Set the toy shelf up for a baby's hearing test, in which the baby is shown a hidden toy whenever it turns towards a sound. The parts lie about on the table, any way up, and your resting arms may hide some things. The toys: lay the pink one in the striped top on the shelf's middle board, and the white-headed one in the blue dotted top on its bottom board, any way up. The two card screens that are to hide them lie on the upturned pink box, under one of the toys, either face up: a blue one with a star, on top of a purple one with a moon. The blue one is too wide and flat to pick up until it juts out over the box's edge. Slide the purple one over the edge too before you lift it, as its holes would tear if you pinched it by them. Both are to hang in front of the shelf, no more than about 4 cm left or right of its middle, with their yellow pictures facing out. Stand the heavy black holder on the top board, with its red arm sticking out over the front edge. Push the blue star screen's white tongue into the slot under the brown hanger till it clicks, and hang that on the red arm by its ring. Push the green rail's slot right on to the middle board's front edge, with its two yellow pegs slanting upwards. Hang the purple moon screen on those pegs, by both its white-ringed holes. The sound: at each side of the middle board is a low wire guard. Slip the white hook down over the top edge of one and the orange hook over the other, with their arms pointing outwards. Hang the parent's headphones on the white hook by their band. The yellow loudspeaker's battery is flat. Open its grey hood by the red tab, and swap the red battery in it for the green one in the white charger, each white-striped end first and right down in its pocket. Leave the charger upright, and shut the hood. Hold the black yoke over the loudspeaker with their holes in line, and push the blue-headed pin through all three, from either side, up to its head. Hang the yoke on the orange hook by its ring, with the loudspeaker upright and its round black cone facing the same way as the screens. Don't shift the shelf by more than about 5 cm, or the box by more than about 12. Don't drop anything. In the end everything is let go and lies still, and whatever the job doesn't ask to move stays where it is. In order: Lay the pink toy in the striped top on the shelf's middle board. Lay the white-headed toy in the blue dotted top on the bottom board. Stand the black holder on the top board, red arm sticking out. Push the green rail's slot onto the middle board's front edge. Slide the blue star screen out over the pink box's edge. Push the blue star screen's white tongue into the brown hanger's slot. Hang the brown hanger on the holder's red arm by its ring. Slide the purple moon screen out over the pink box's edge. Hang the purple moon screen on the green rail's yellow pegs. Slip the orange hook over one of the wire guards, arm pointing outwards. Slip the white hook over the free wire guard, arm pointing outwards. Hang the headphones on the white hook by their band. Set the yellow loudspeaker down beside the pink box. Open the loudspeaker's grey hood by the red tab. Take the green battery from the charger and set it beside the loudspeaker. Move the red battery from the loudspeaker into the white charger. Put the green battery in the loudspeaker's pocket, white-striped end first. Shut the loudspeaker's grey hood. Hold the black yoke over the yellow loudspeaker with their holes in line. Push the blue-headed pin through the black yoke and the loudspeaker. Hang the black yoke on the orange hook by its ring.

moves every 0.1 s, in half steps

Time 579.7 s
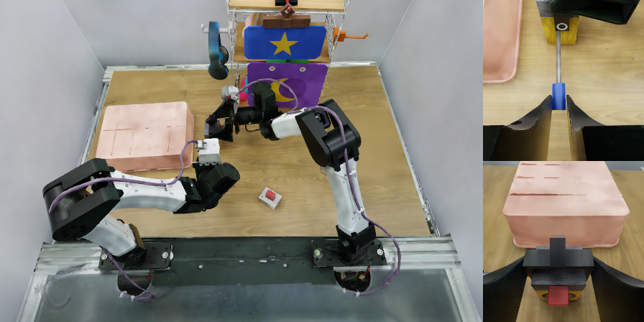C561 R472696387401513497496497600071 L475706358493542590600503506016

R497504488 L504494502
R497504488 L504494502
R497504488 L504496502
R497504488 L504496502
R497504488 L504496502
R497504488 L504496502
R496504490 L504496502
R496504490 L504496502
R496504490 L504496502
R496504490 L504496502
R497504488 L506492492
R496504490 L507490486502500496490
R496504490 L507490484
R498504490 L503492480
R498506494 L497494478
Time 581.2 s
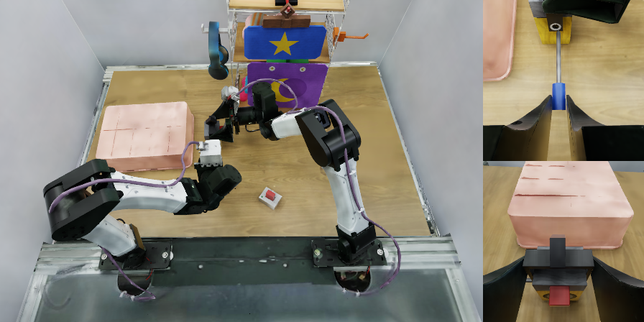C561 R472695385401512494494498600071 L477705356496542590600500504016

R498506498 L491496478
R500506502 L487498477
R502506506500506500490 L481500475502496508490
R511506525504512498490 L471506475501494512490
